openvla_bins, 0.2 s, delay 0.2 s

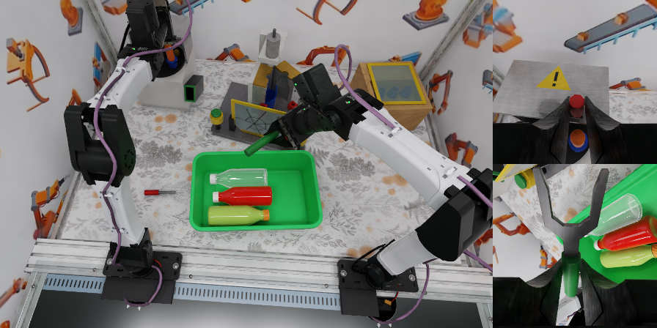R 65 -72 756, -40 3 92, 51 84 19, 20. L -232 -404 851, -2 -79 61, 100 -1 2, 17. Camera 850, 1 -47 -88

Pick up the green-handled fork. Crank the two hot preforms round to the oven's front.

121 124 128 132 125 127 13 128 128 128 128 128 128 6
